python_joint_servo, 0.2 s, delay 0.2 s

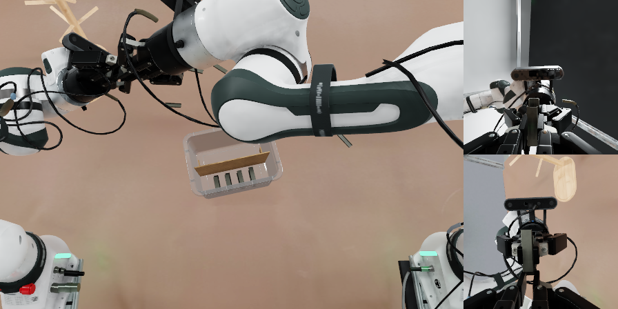R joints 39 14 31 -101 16 161 61, 289 214 456, 10 75 -65, -9 -65 -76, 13. L joints -6 5 0 -155 -105 54 66, 321 223 447, -9 -77 63, 6 63 77, 16. Camera -93 20 1037, 36 1 -93, -1 -100 -1
right.servo_j([0.675, 0.245, 0.550, -1.765, 0.281, 2.818, 1.066])
right.gripper.move(0.013)
left.servo_j([-0.113, 0.087, -0.002, -2.700, -1.826, 0.940, 1.147])
left.gripper.move(0.016)

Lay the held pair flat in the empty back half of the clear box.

right.servo_j([0.675, 0.245, 0.550, -1.765, 0.281, 2.817, 1.066])
right.gripper.move(0.032)
left.servo_j([-0.113, 0.087, -0.002, -2.700, -1.826, 0.941, 1.142])
left.gripper.move(0.000)
